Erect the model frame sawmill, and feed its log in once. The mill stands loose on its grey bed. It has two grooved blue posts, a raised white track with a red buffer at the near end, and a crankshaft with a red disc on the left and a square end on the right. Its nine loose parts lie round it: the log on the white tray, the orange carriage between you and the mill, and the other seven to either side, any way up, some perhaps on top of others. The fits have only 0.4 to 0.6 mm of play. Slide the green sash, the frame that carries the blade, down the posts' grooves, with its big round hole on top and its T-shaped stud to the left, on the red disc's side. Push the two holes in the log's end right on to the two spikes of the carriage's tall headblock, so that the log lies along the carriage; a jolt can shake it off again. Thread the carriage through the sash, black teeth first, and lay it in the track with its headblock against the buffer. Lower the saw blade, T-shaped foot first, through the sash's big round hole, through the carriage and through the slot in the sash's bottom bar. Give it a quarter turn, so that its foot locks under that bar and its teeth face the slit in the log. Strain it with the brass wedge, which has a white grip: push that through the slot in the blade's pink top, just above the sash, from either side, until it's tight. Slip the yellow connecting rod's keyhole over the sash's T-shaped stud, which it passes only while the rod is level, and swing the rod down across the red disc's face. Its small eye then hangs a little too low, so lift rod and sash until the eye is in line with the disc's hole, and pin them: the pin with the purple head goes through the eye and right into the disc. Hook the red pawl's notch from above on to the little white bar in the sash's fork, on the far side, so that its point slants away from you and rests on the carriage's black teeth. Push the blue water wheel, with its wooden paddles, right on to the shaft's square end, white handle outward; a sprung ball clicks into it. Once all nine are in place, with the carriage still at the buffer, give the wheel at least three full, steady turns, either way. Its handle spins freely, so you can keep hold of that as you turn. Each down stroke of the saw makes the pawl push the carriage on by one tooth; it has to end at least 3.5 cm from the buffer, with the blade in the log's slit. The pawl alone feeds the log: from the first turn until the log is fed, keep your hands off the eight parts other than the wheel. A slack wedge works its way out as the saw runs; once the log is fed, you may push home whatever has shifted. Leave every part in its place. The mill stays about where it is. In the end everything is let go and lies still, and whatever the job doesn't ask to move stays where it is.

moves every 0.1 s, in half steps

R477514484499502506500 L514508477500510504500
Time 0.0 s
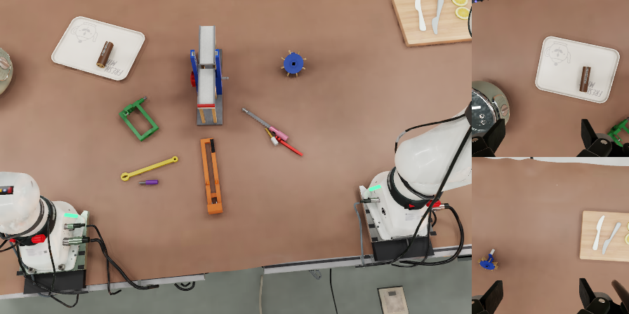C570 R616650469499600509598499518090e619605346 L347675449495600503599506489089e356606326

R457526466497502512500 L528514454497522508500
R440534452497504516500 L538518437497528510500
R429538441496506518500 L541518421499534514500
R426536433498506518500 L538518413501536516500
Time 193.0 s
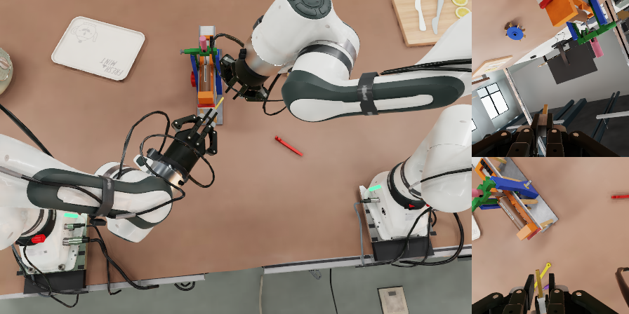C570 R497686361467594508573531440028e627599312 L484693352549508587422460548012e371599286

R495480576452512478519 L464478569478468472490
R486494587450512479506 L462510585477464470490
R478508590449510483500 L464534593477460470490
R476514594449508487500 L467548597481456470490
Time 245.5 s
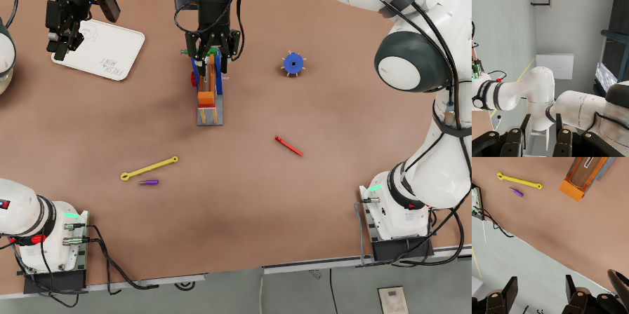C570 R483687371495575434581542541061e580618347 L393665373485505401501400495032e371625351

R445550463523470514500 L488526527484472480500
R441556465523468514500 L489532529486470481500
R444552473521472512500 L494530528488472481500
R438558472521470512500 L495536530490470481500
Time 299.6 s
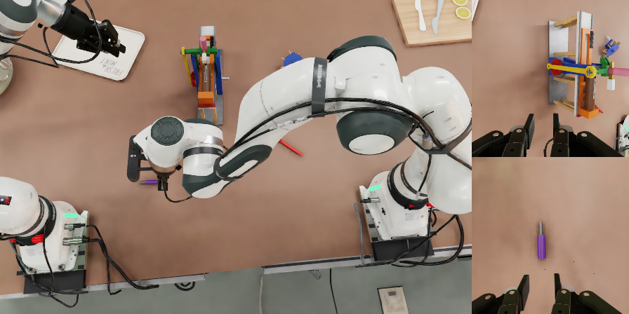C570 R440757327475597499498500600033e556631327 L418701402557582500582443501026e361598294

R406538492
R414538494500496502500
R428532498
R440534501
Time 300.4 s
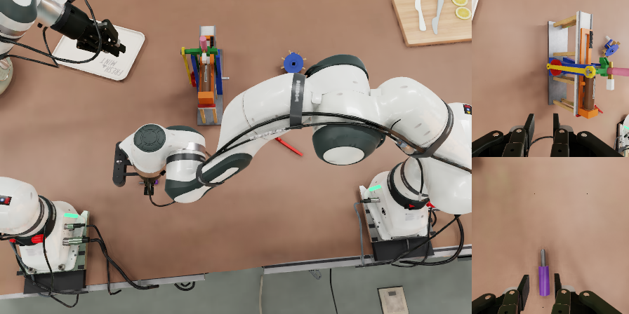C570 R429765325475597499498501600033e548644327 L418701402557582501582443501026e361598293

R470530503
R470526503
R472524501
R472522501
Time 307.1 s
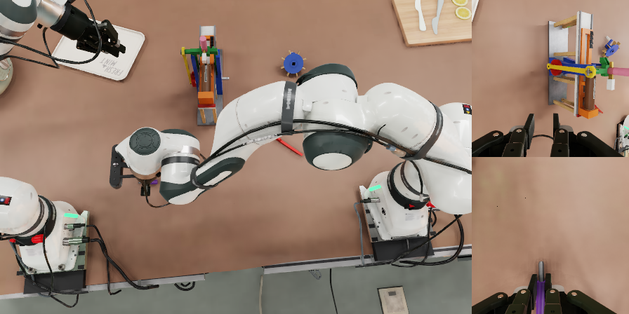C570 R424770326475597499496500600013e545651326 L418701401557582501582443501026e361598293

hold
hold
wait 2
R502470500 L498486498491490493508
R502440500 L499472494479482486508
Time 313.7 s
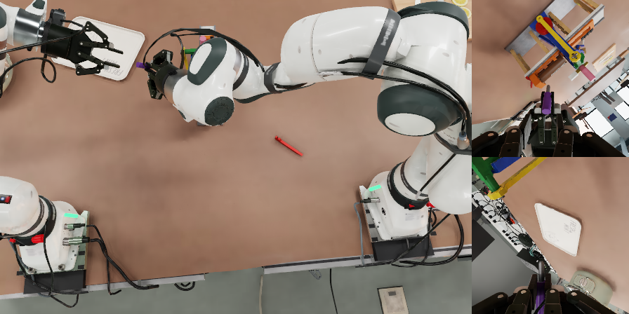C570 R437703392442550565467558426013e573616329 L422692389587550499534443574034e357598286

R494504499
R492502499
R492502499
R492502499
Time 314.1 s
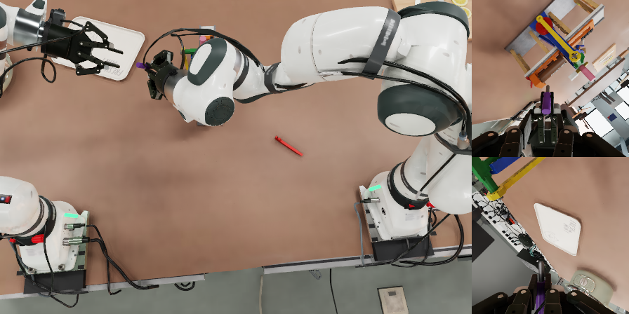C570 R437703391442550565466557425013e573616329 L422692389587550499534443574034e357598286

R492502501
R494502503
R494502503
R494502503
R494502503
R494500503
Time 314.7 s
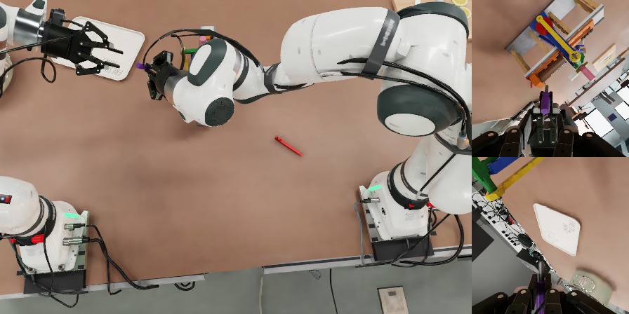C570 R437704391442550564466557425013e573616329 L422692389587550499534443574034e357598286

R494500503
R494498503
R496498504
hold
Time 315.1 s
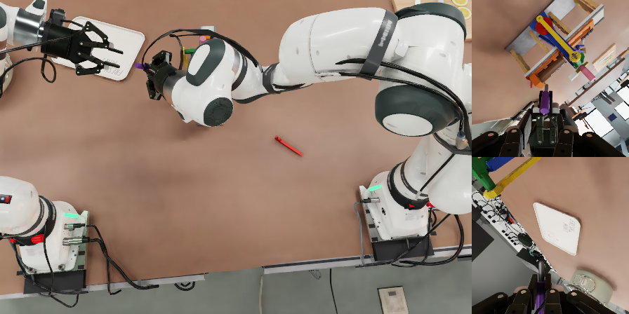C570 R436704391442550565466557425013e572616330 L422692389587550499534443574034e357598286

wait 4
L508504499
L518510498
L526514496502498502500
L534520497
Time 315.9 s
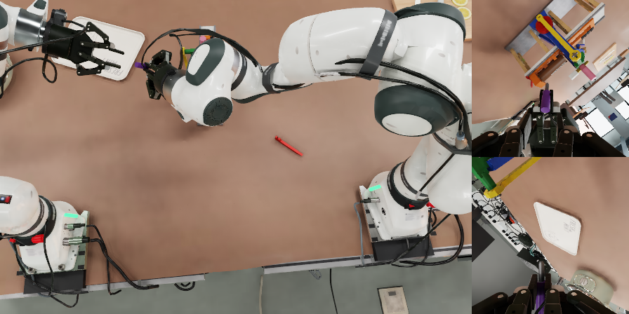C570 R436704392442550565466557426013e572616330 L423692388587550498534443574034e357598286

L536524499
L534528499504496502500
L530530501
L528532500
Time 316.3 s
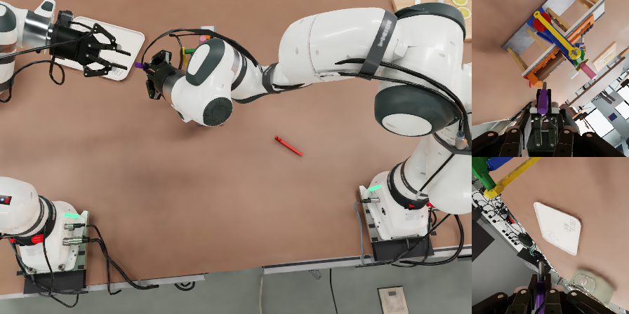C570 R436704392442550565466557426013e572616330 L427692388587550499534442574034e358598286

L526532502
L526532504
L522530506
L522530506
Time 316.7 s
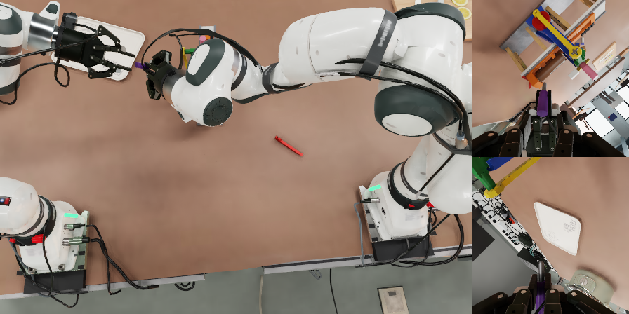C570 R436704392442550565466557426013e572616330 L430694387587550500534441573034e358598286

L522530506
L520528506
L522530506
L524530506
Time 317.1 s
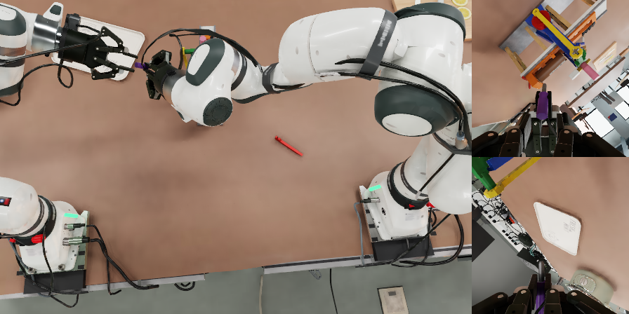C570 R436704392442550565466557426013e572616330 L432695387587550500534441573034e359598287

L522530506
L518528506
L514524505
L509522507
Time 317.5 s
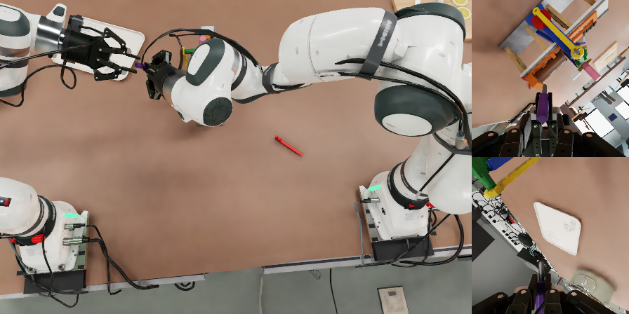C570 R436704392442550565466557426013e572616330 L433696387587550500534441574034e359598288

L509522507
L510520505
L506514503
L504508500
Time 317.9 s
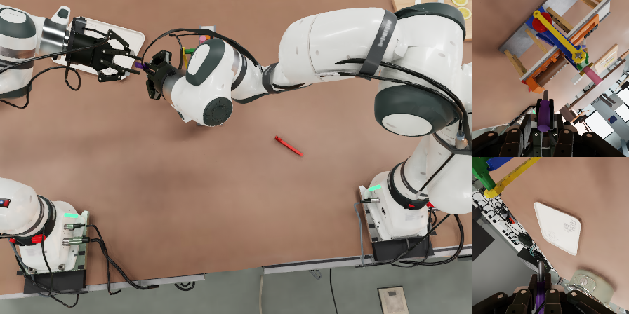C570 R436704392442550565466557426013e572616330 L434698388586551501534442574034e359598290

hold
L500496502
L498494502
L498494500
L498494500
L498494500
L498494500
L498494500
L498494500
L498494500
L498496500
hold
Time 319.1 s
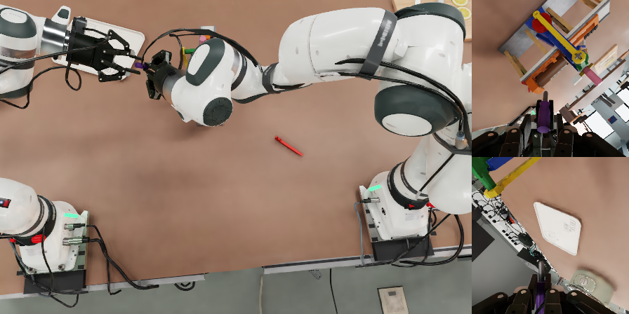C570 R436704392442550565466557426013e572616330 L434698388586551501534441574034e359598290

hold
hold
L498500498498500500466
L498500498498500500466
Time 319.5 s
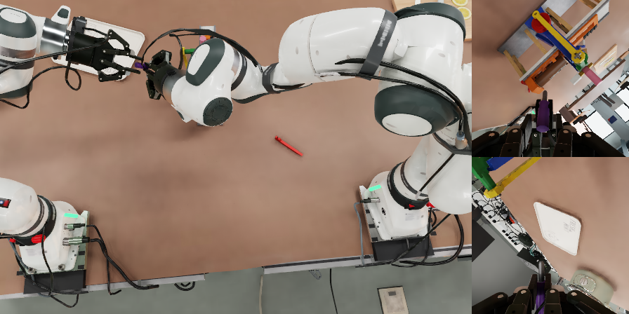C570 R436704392442550565466558426013e572616330 L434698388586551501534441574024e359598290

L498500498498500500468
L498500500498500500485
L498500500498500500486
L498500500498500500486
L498500498498500500486
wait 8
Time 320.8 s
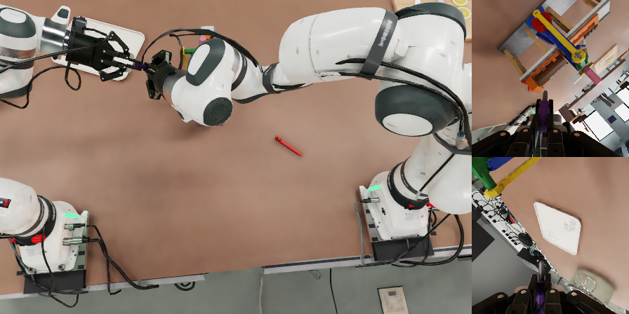C570 R436703392442550565466557426013e572616330 L434698388586550501534442574014e359598290

R502502500500500500516
R502502500500500500516
R502502500500500500516
R500500500500500500508
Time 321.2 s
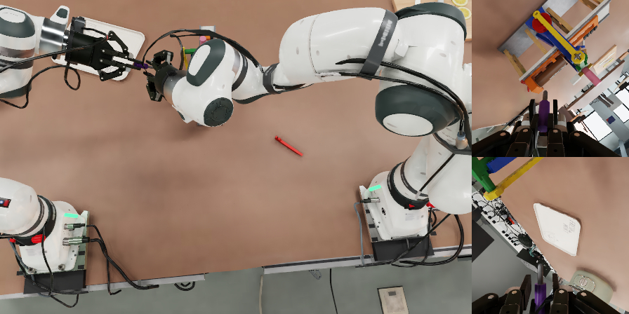C570 R437704391442550565466557425029e572616330 L434698389586550501533442575014e359598290

R498496502 L502502498
R496494502 L504502496
R496496502 L504502496
R496498502 L504502498
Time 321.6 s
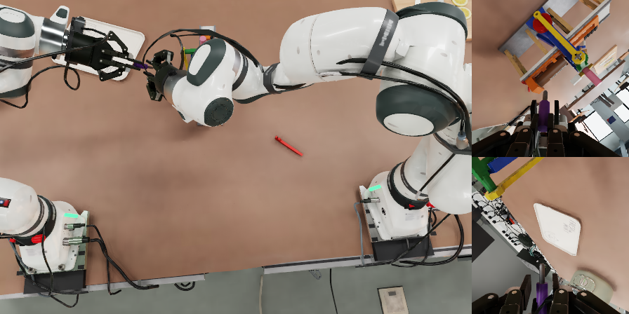C570 R437704391442550565466557425029e572616329 L433698388586551501533442574014e359598290

L504502498
L504502498
L504502498
L504502498
L504502498
R512486483 L504472500
R529472464 L502442500
R542464454496506502500 L500422504510506499490
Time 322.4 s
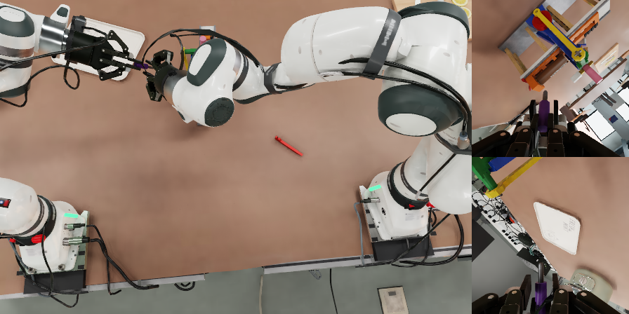C570 R437703391442550564466557425029e573616329 L434697388586551500534442574014e359598289

R555460447492512501500 L497412508518510496490
R562466455486524503500 L492446519529516493490
R565480464480532502500 L487484531535522489490
R566490480476538502519 L484528539539528485490
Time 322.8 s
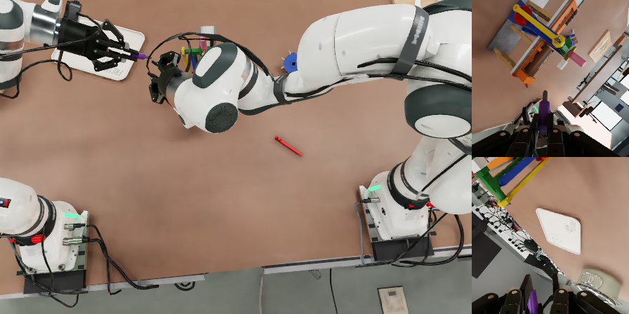C570 R443697386446552567457552426029e580611326 L434688388587549499538433564014e358598285

R565496494474540504519 L484558545541530486490
R562500506472540503519 L489576553542532484490
R559502511472540503506 L493584560542530484490
R559504515472540503500 L498584564542530482490
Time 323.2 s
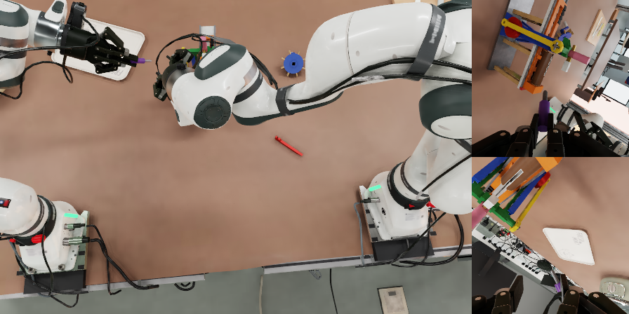C570 R451695387461561569439538431048e584608325 L431698391589545494544418537014e359598299

R557506517471540505500 L500584566542530482490
R557508519471540505500 L500582566542528480490
R554508521471540505500 L500582566542528480490
R552508523471542507500 L498584566542528480490
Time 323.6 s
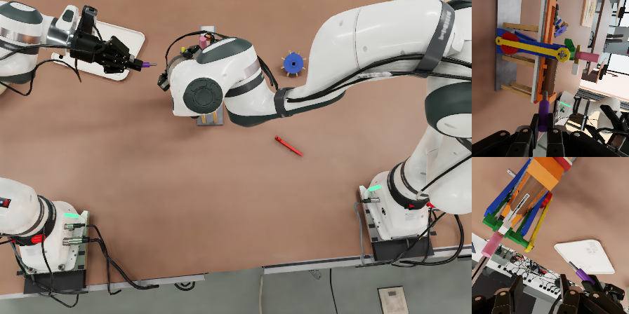C570 R459696391473569567424527441048e585607325 L430711396590541487543410511014e361602316

R548506524471542507500 L498586564544526480490
R544506526471542509500 L496588562544528480490
R540506528471542509500 L497590560544528480490
R536508527471544509500 L497590558542528482490
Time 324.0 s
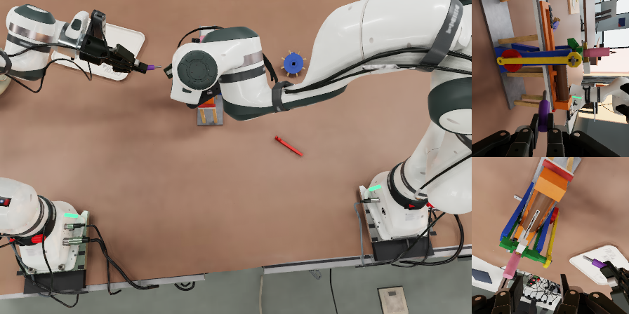C570 R466698395483577562414518453048e587607326 L431721401591538482536408488014e362608330

R532508529471544509500 L495592554544530482490
R528512527471546509500 L496594550544530484490
R524514528471546511500 L498594546544532484490
R518522528471546511500 L502594544544532484490
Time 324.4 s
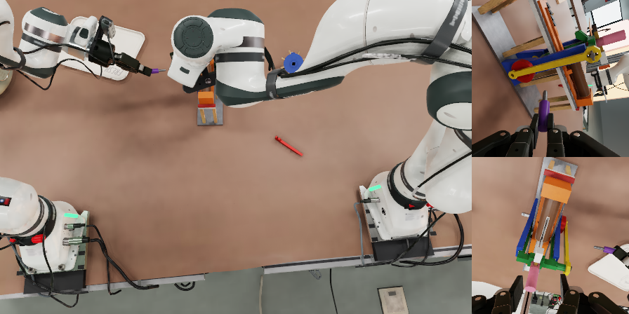C570 R474699400493586551404508473048e587607328 L430735406590536476525412460014e364618345

R512528527471546509500 L506592543544532484490
R504538526473544510500 L513590539544532482490
R496546526475542508500 L517588536544532482490
R486556525481530506500 L521576530536528483490
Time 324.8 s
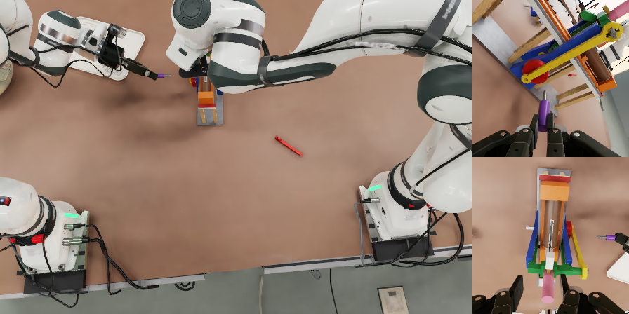C570 R478703403498591541400502491048e585608331 L432747410588537469511421439014e365628355

R482560524490520503500 L522562524529522487490
R480558522494512503500 L520546520521516490490
R477544514496508504500 L513530515515510491490
R475526508497506506500 L511526513510506495490
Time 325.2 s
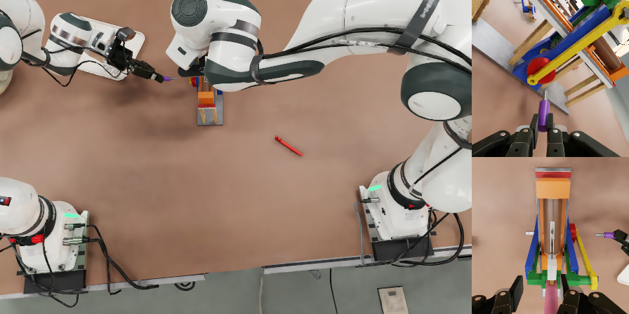C570 R478710406501592538400503496048e582611333 L436753411587536466503427432014e367634359

R478512504497506506500 L511526511506504497490
R478506504497506506500 L513528509
R480504502497506506500 L511528509
R480506502497506506500 L511530509
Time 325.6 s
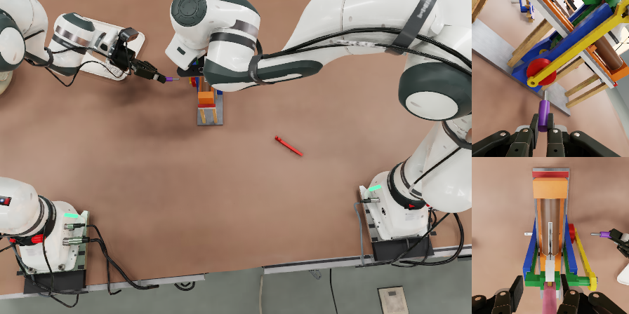C570 R477710406500593538400502497048e581611333 L438754411587536465501428431014e367636360

R482506502 L511532509
R486506503 L513534511
R492506503 L513534511
R496502502 L511532511
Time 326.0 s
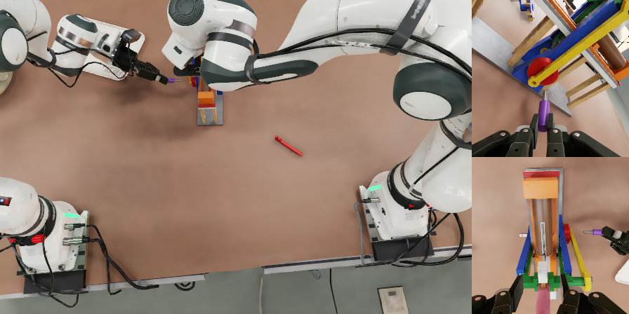C570 R475711407500593537400500499048e580612334 L439756411586535464501428431014e367637361

L507528513
L505524512
R504496500 L503522512
R504498500 L503520512
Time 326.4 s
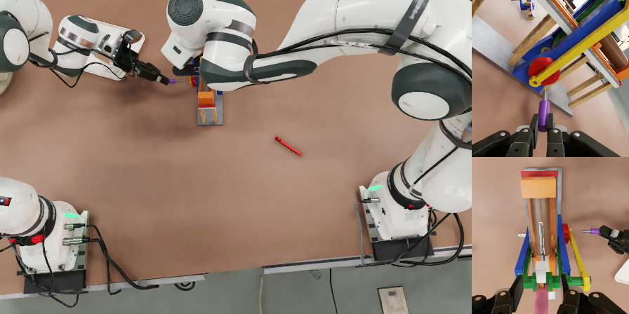C570 R475712407499593537400500499048e579613334 L439757411586535464501428431014e368638361

R504498500 L503520512
R504498498 L503518510
R504498498 L503512508
R504498498 L503506506
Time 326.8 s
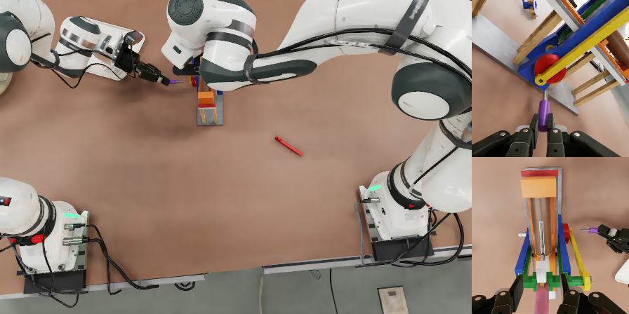C570 R475712407500593537400500499048e579613334 L440759412586536464501429430014e368639362

R504498498 L502500504
R504498498 L502496504
R504498498 L500494502
R504498498 L500494502
R504498498 L500494500
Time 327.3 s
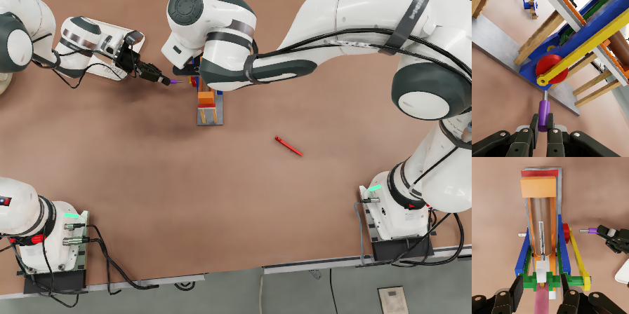C570 R475711407499593537400500499048e579613334 L440760413586536465501429429014e368640363

R504498498 L500496500
R504500498 L498496500
R504500498 L498496498
R504502498 L498496498
R504502498 L498496498
R504502498 L498496498
R504502498 L498496496
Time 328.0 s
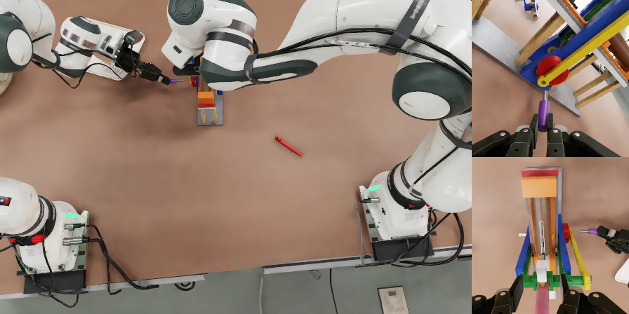C570 R475711407499593537400500499048e579612334 L440760413587536465501429429014e368640363

L500496496
L500496496
L500498496
L498498496
L498498496
L498498496
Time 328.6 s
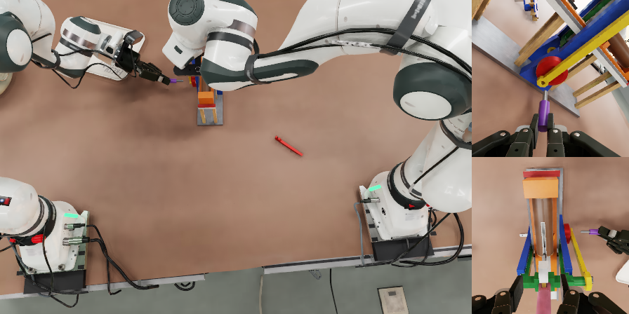C570 R476711407500593537400500499048e580612334 L440759413587536465501429429014e368640363

R498510504
R497518508
R497528510
R495532514
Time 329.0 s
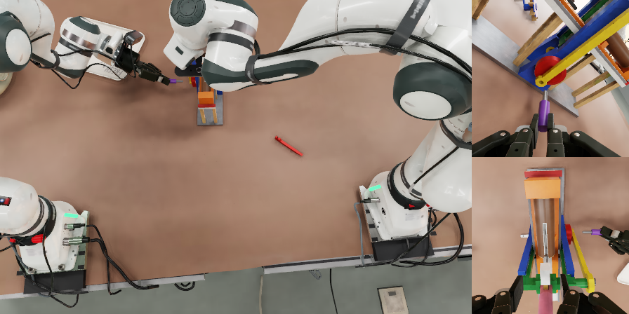C570 R476712407500593537400500499048e580612334 L440759413587536465501429430014e368639362

R493528513
R491528515
R489526515
R488528517
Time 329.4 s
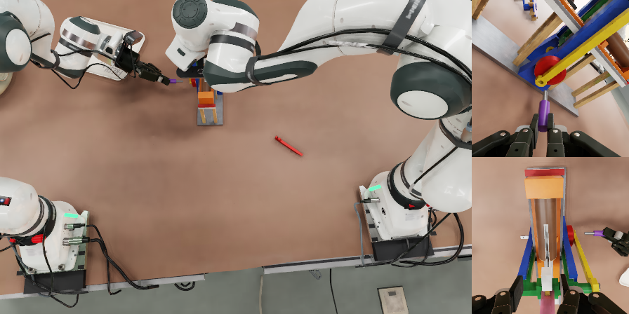C570 R477715407500593537400500499048e579613334 L440759413587536465501429430014e368639362

R488528517
R488530517
R488530517
R489524515
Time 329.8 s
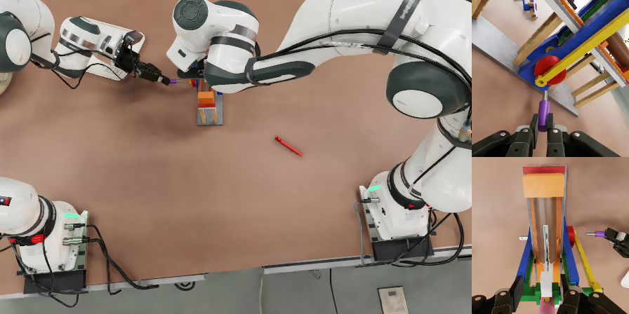C570 R477718408500593536400500499048e578614335 L440759413587536465501429430014e368639362

R489518513
R489512511
R487510511
R489508511
